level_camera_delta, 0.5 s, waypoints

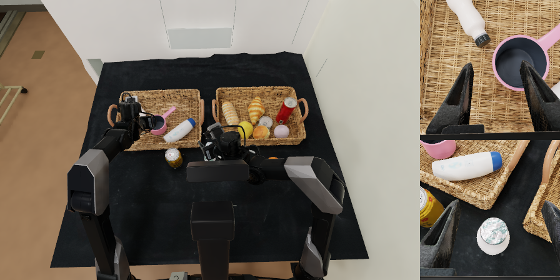R -4 708 362, -43 49 76, 87 0 49, 82. L -283 751 474, -10 69 72, 99 0 13, 50. Camera 884, -1 89 45, 100 1 0

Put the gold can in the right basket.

R379549464513483508501 L500500500500500500501
